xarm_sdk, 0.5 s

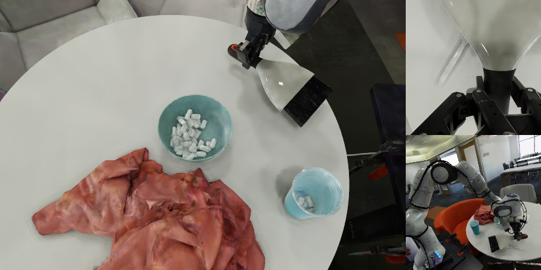R 505 -343 55, 2 1 -100, 61 79 2, 36. Camera 599 162 606, 3 -45 -89, -100 -7 0
arm.set_servo_cartesian([505.1, -343.1, 55.0, 178.8, 0.4, 142.5])
arm.set_gripper_position(350)

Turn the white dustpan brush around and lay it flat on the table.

arm.set_servo_cartesian([498.6, -342.1, 66.6, 179.5, 0.0, 194.8])
arm.set_gripper_position(3)
